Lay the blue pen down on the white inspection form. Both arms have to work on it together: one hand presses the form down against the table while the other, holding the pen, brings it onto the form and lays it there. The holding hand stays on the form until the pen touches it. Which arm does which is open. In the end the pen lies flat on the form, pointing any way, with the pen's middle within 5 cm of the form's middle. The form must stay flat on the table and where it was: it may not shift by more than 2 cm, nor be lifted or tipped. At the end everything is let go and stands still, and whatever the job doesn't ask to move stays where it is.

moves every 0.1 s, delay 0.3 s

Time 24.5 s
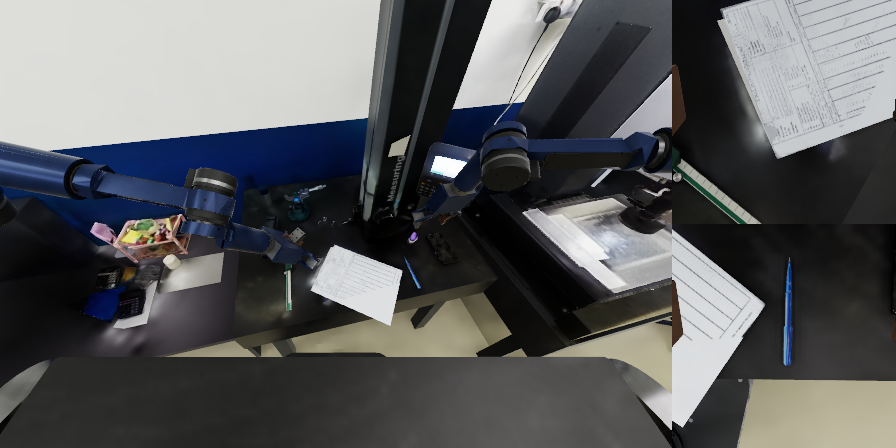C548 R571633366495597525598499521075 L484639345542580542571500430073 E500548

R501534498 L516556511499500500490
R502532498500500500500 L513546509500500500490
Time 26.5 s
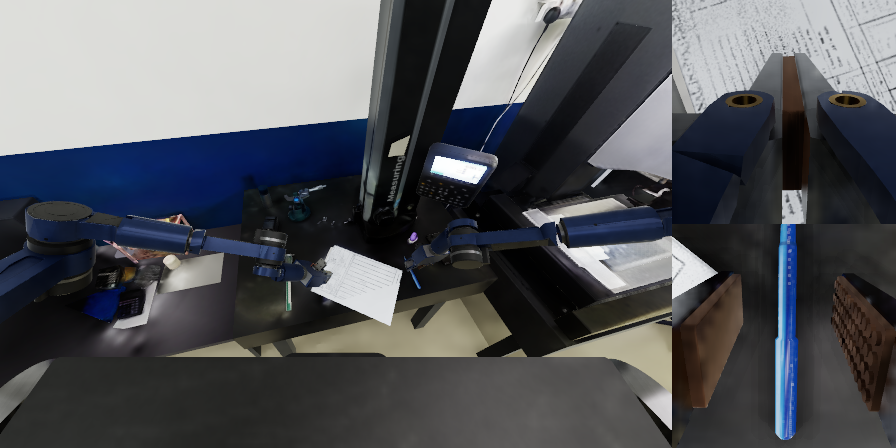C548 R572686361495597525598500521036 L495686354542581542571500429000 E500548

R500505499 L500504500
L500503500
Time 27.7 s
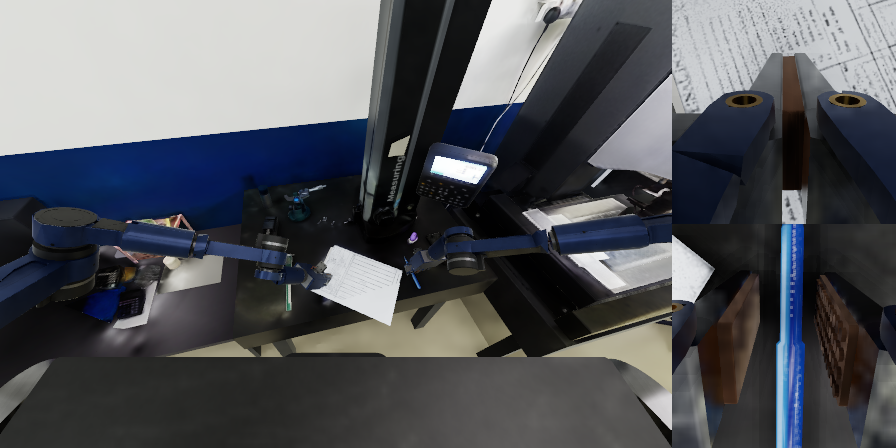C548 R572691360495597525598500521016 L495690354542581542571500429000 E500548

R500500500500499500492
R500495500 L500501500
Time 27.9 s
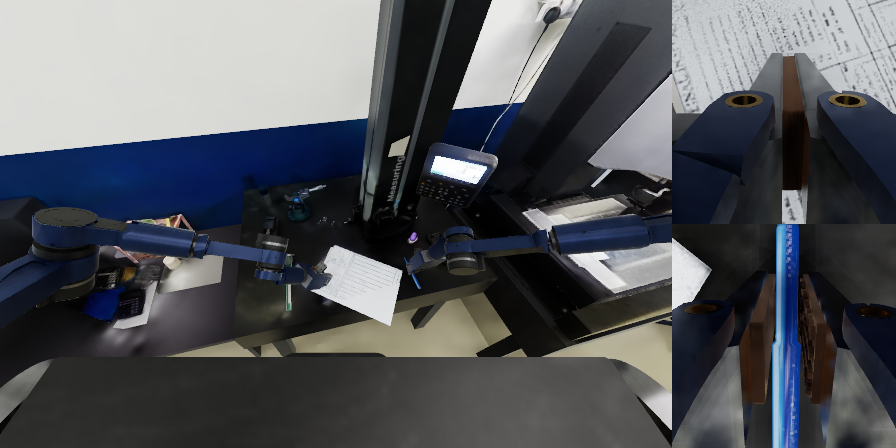C548 R572691360495597525598500521009 L495690354542581542571500429000 E500548

R500490500 L499502499
R499486500 L499501499
R498482500 L499502499
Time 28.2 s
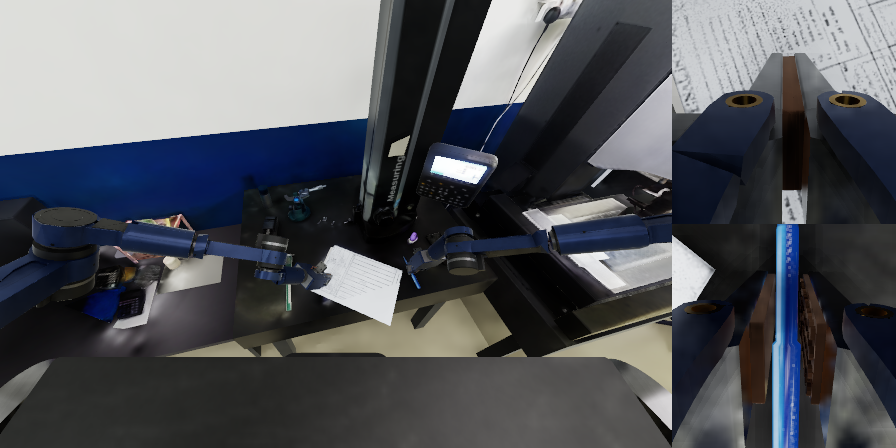C548 R572691360495597525598500521009 L495690354542581542571500429000 E500548

R496480500 L499502499
R494480500
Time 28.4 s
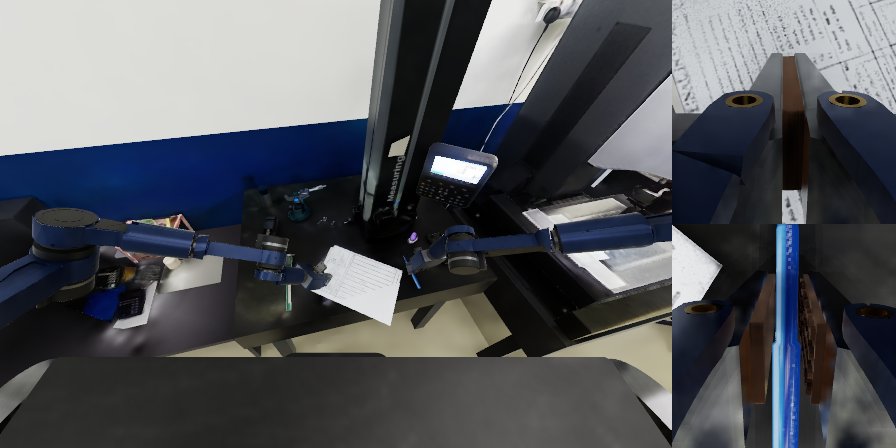C548 R572689360495597525598500521009 L495690354542580542571500429000 E500548

R496489501
R499497501
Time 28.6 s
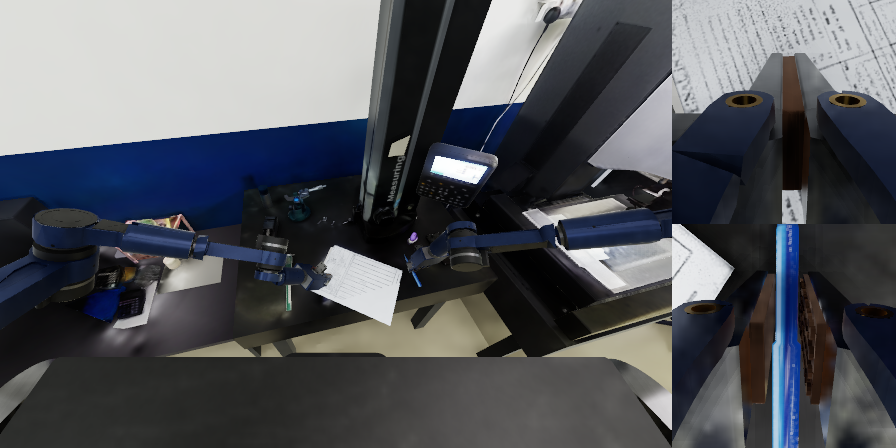C548 R571685360495597525598500521009 L495690354542580542570500429000 E500548

hold
hold
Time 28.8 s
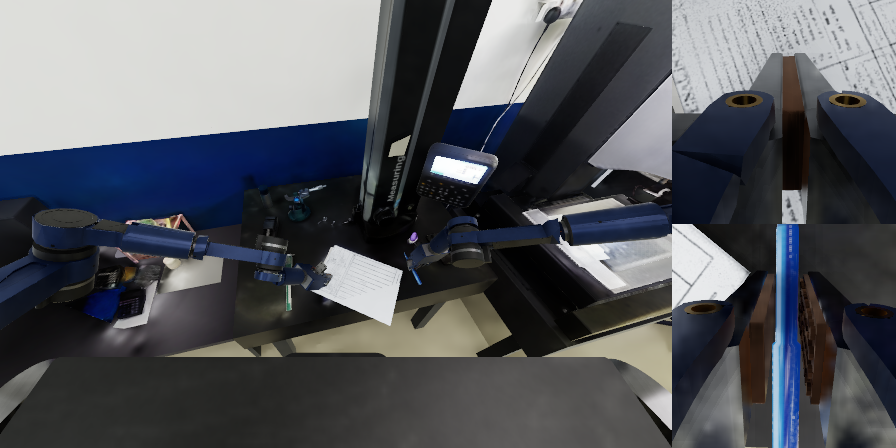C548 R570681360495597525598500522009 L495690354542580542570500429000 E500548

hold
hold
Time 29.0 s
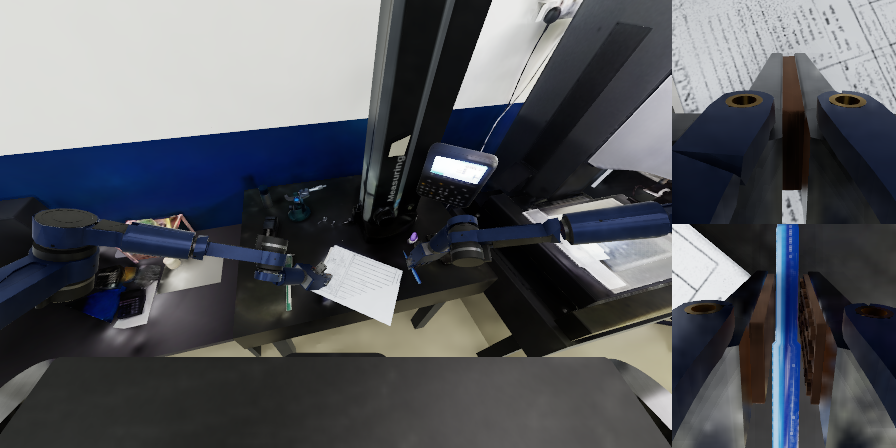C548 R570681360495597525598500522009 L495690354542580542570500429000 E500548

R488500498500498500492
R476499496500496500492
R463499494500494501492
R455499492500492501492
R452498491500491500492
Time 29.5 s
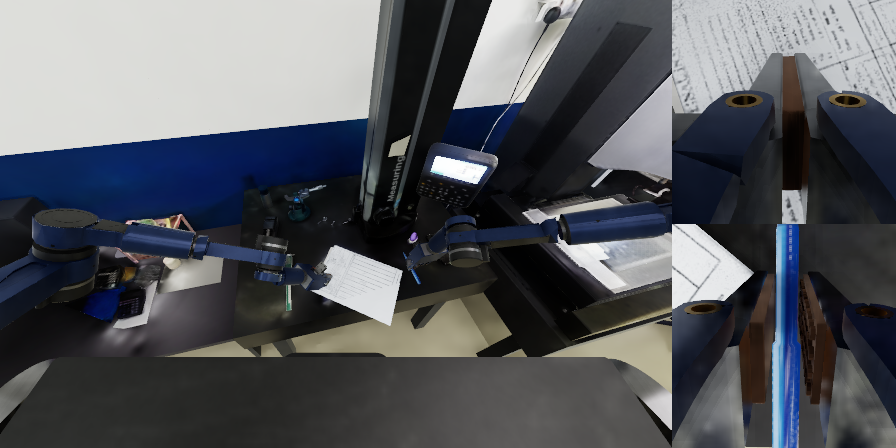C548 R567681359495597525597499523009 L495690354542580542570500429000 E500548

R452498492500492500492
R452498492500492500492
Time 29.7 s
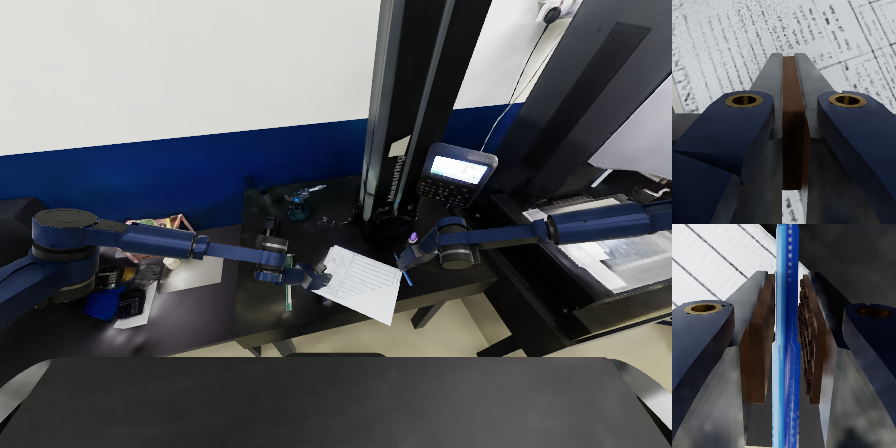C548 R559681358493597524596500528009 L495690354542580542570500429000 E500548

R452498491500491500492
R452503491500492501492
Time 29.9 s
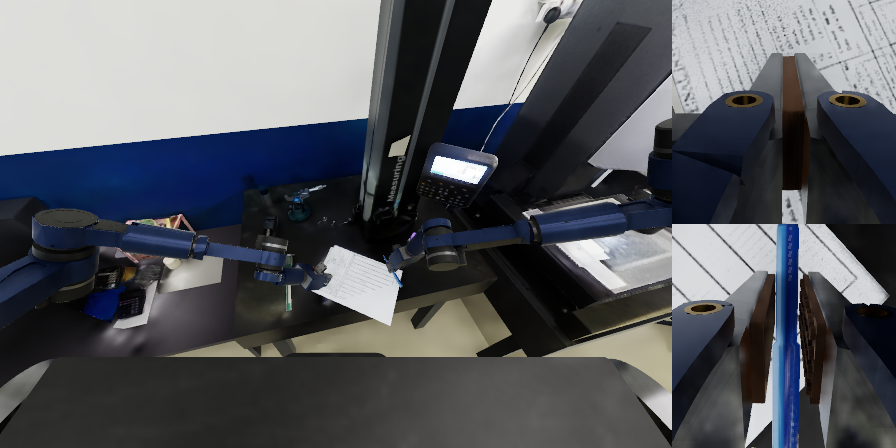C548 R549681356491597524594500534009 L495690354542580542570500429000 E500548

R453507492500493501492
R468514493500496500492
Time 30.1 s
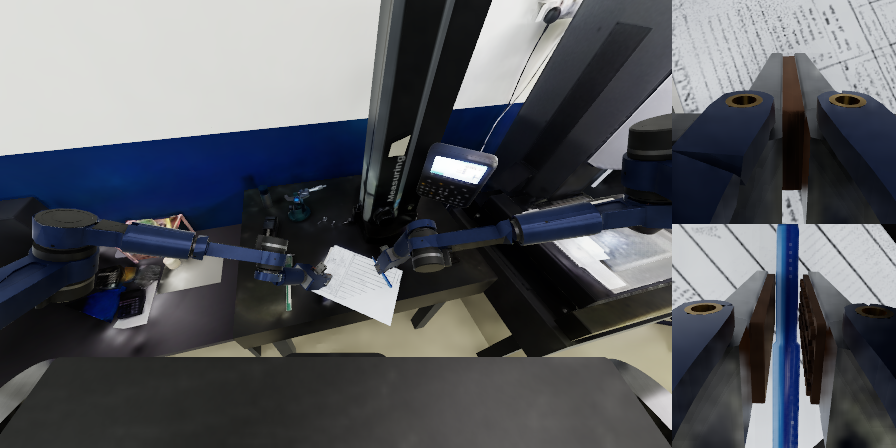C548 R539680355490597524592500540009 L495690354542580542570500429000 E500548

R482519495
R492517497
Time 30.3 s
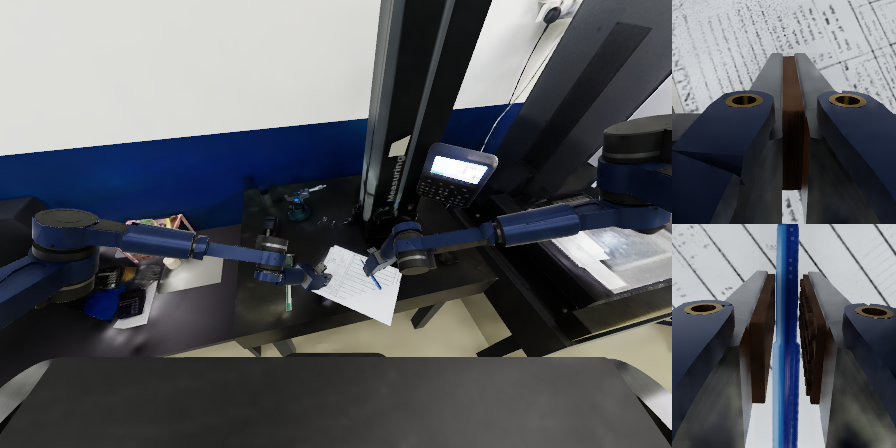C548 R529681353488597523589500545009 L495690354542580542570500429000 E500548

R497514498
R499510499
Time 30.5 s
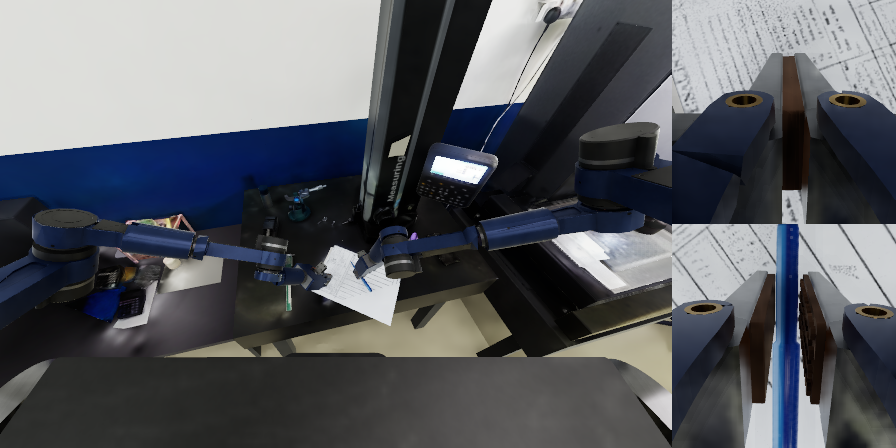C548 R522684352488596523588500547009 L495690354542580542570500429000 E500548

R500507499
R500504500
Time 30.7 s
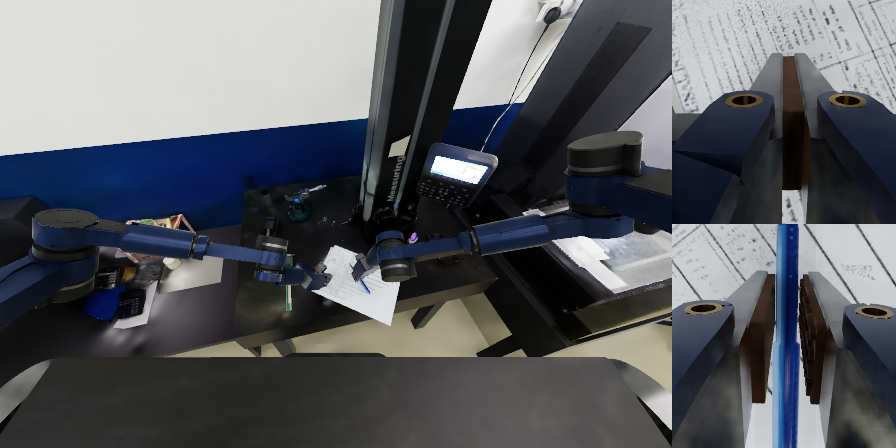C548 R522688352488597523588500547009 L495690354542580542570500429000 E500548

R500503500
hold
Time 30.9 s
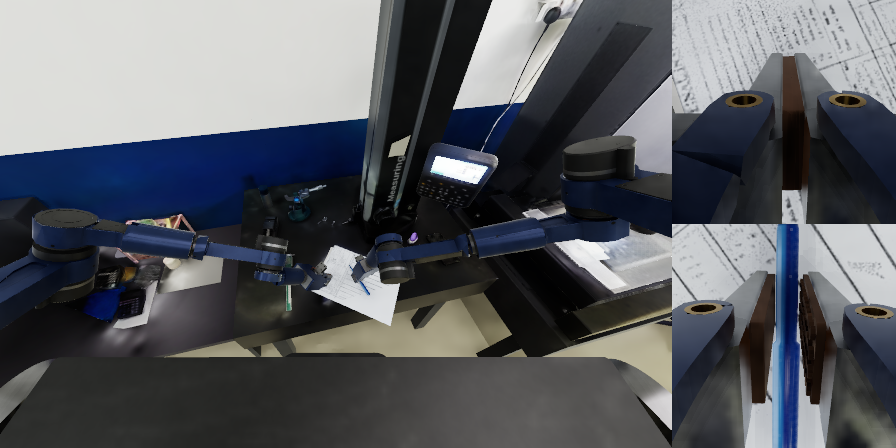C548 R521690352488597523588500547009 L495690354542580542570500429000 E500548

hold
hold
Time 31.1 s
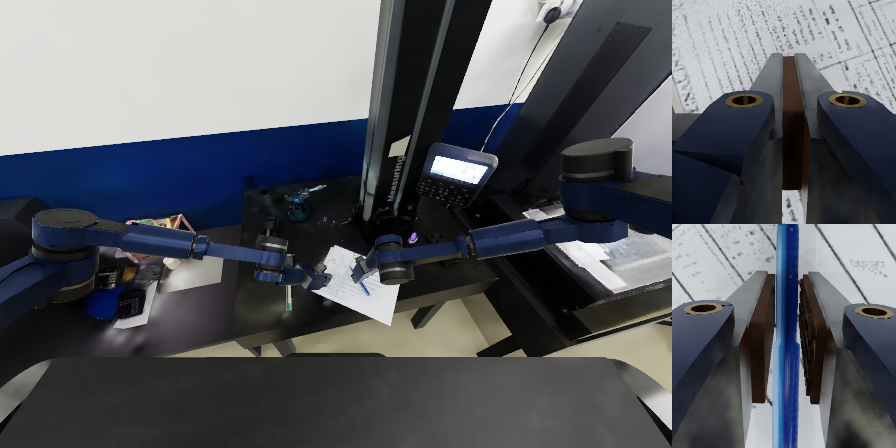C548 R521691352488597523588500547009 L495690354542580542570500429000 E500548

hold
R500500500500499500517
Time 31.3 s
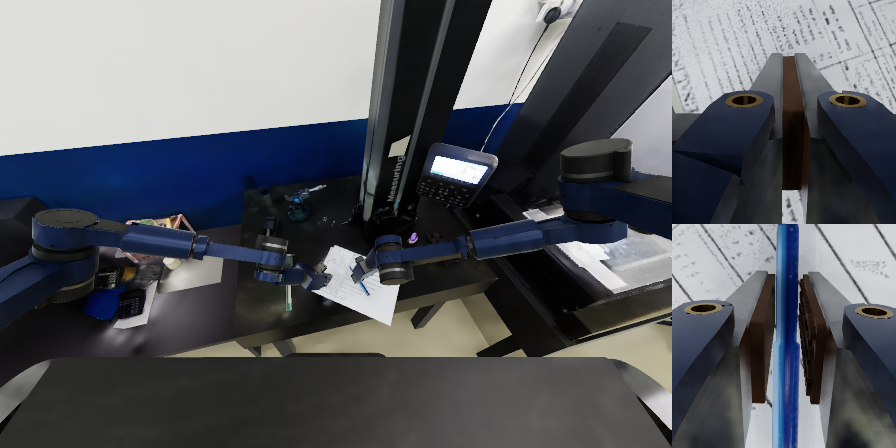C548 R521691352488597523588500547009 L495690354542580542570500429000 E500548

R500500500500499500517
R500500500500500500514
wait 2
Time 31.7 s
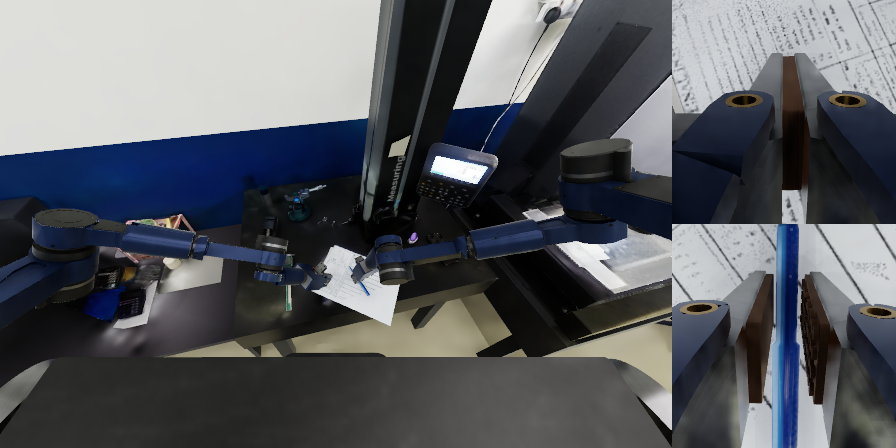C548 R521691352487596523588500548016 L495690354542580542570500429000 E500548

hold
hold
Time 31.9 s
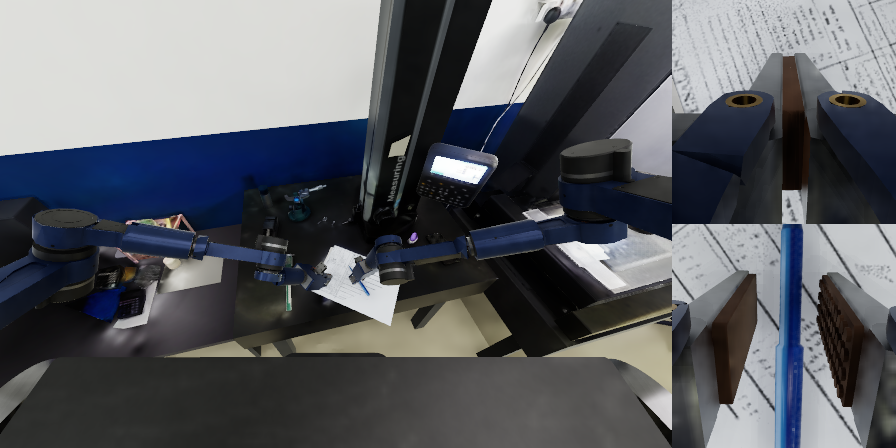C548 R521691352487596523588500548024 L495690354542580542570500429000 E500548

R500494501 L500496499
R500489501 L500492499
R498481502 L497485497
R498474504 L494478495
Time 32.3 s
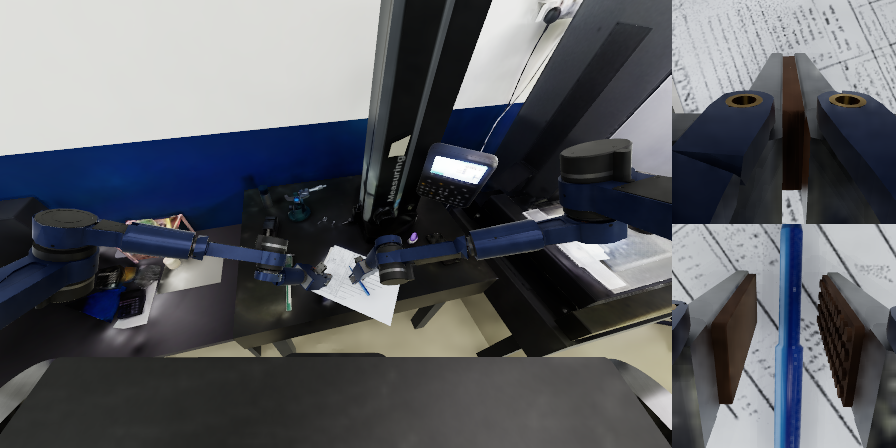C548 R521691352487597523588500548024 L495690354542580542570500429000 E500548

R498468505500500500513 L489474490
R498464506500500500513 L485472486
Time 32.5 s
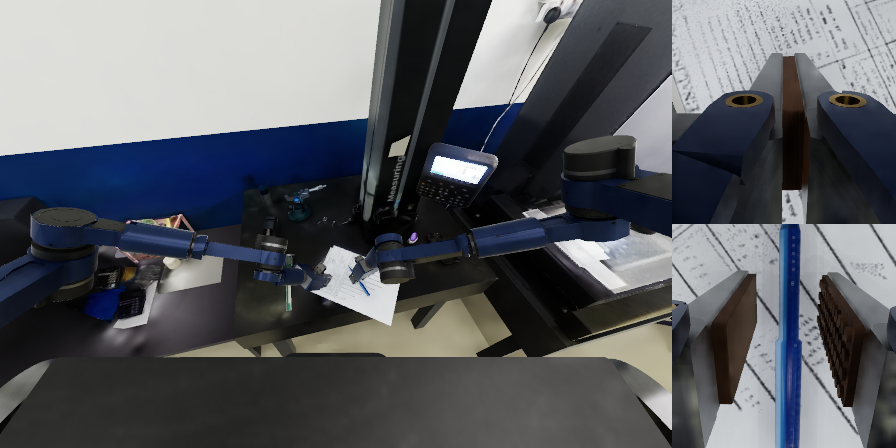C548 R521688352487597523588500548024 L495689353542581542571500429000 E500548

R497463507501500500518 L482473484
R497464506501500500512 L481473483
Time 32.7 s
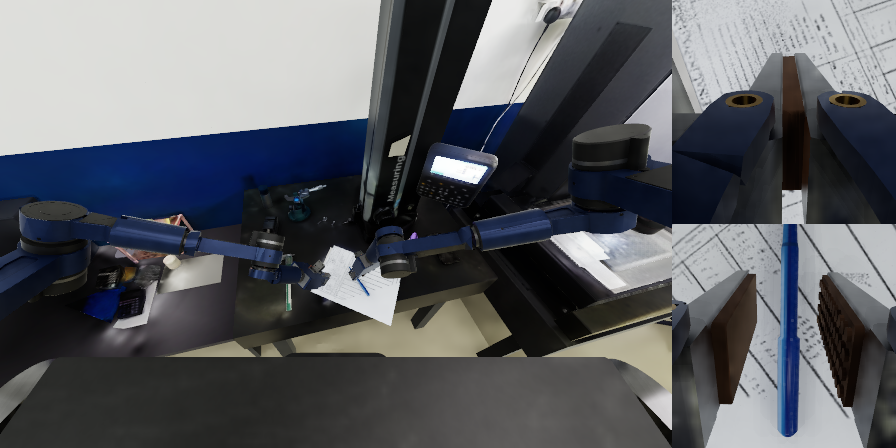C548 R521682352488597522588500548027 L493683351542581542571500429000 E500548

R498470505500500501513 L484478487
R499476505500500500508 L488484490
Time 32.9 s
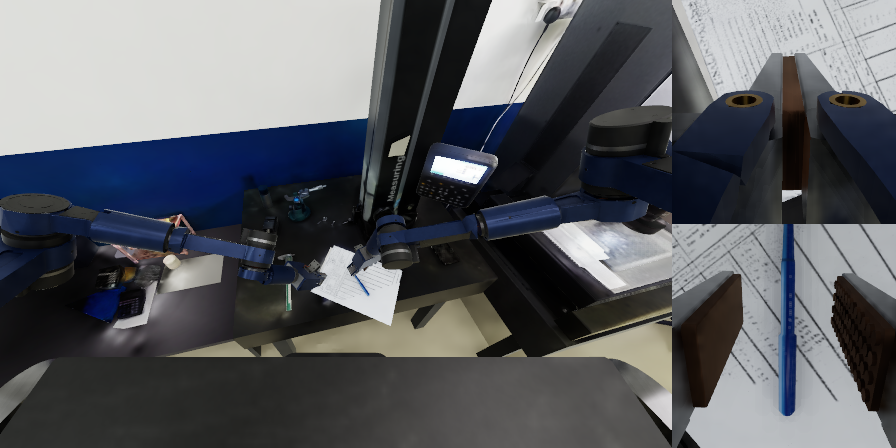C548 R520674353488597522588500548038 L489678347542581542571500429000 E500548

R500488503500500500505 L494492495
R499497501 L499498500
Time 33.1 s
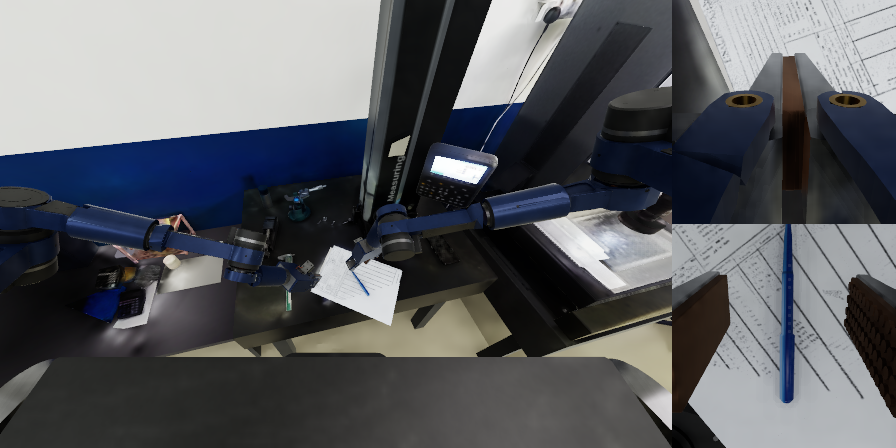C548 R520669354488597523588500548045 L486673344542581542571500429000 E500548

hold
hold
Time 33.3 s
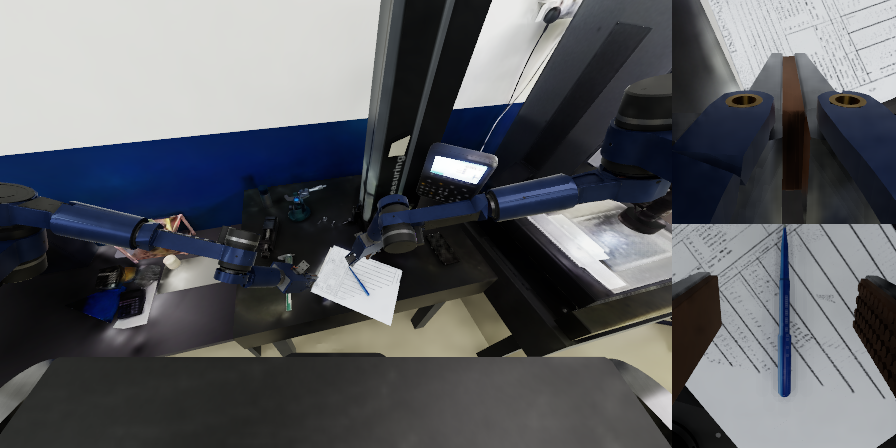C548 R520663355488597523588500547052 L484669341542581542571500429000 E500548

hold
hold
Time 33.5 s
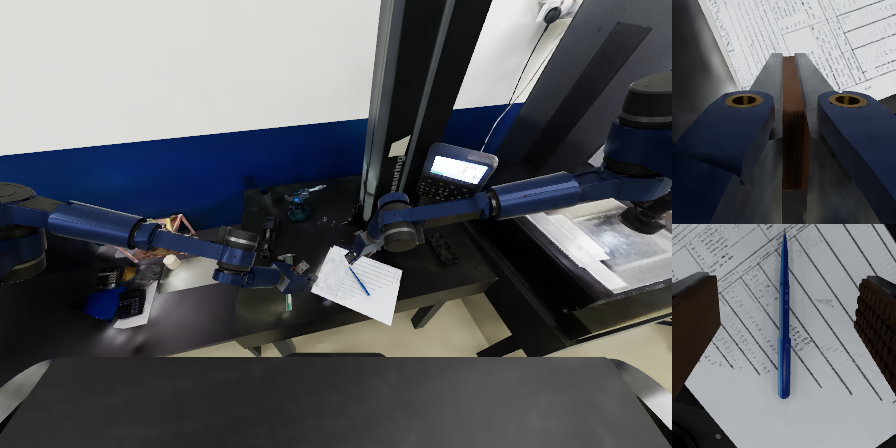C548 R520662356488597523588500548052 L484669341542581541571500429000 E500548

hold
hold
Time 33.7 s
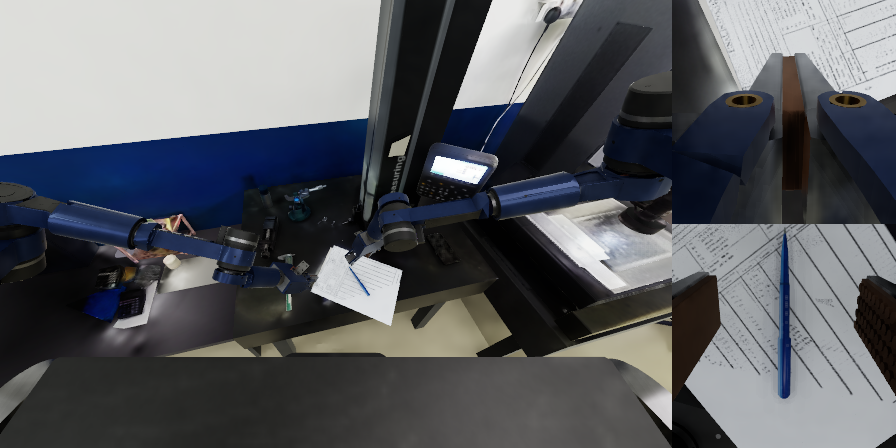C548 R520662356488597523588500548052 L484669341542581542571500429000 E500548

hold
hold
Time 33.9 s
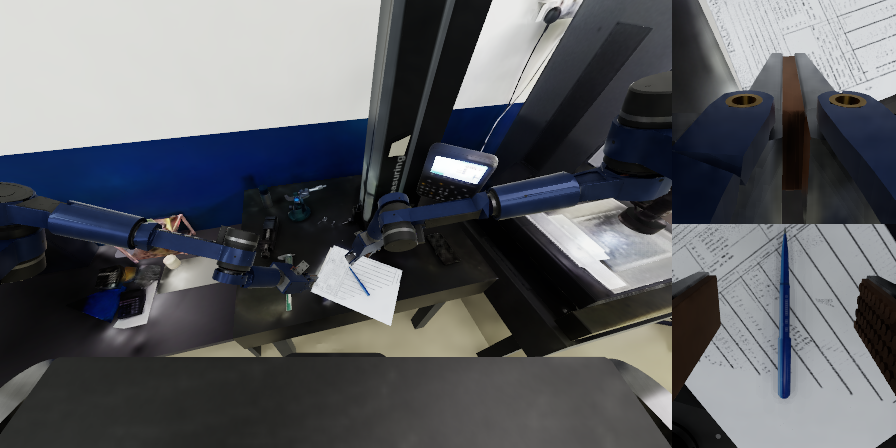C548 R520662356488597523588500548052 L484669341542581542571500429000 E500548

hold
hold
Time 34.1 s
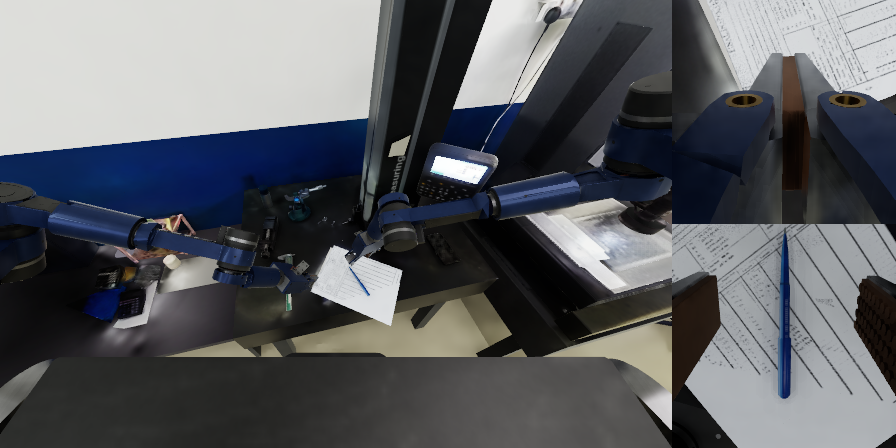C548 R520662356488597523588500548052 L484669341542581542571500429000 E500548

hold
hold
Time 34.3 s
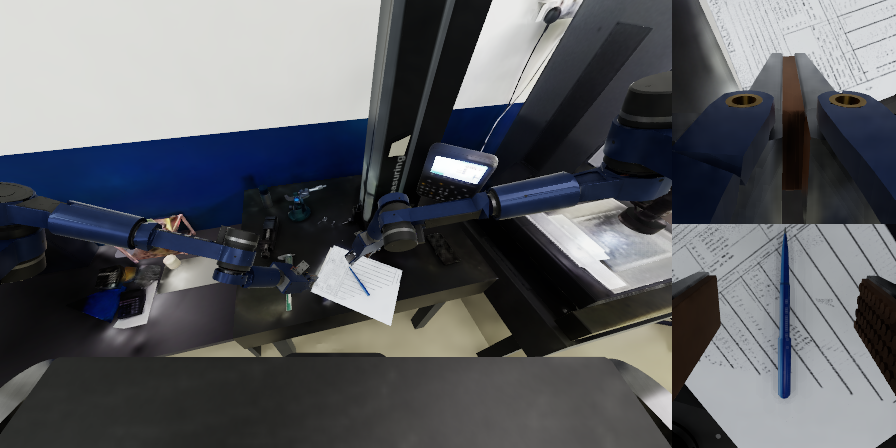C548 R520662356488597523588500548052 L484669341542581542571500429000 E500548

hold
hold
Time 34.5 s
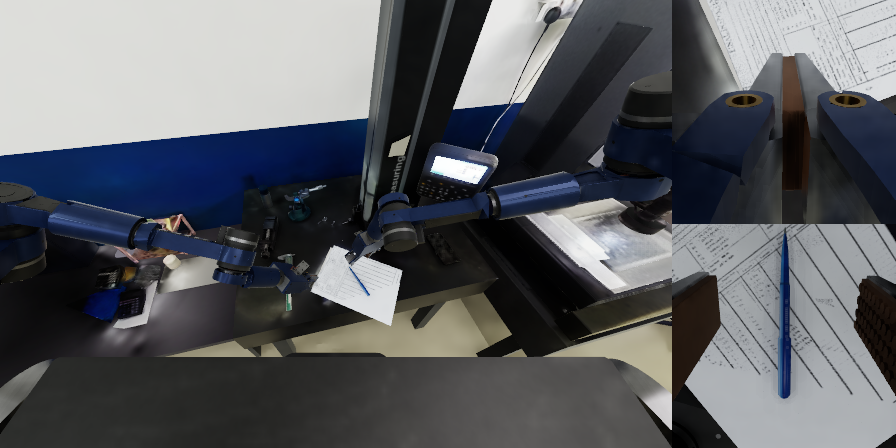C548 R520662356488597523588500548052 L484669341542581542571500429000 E500548

done
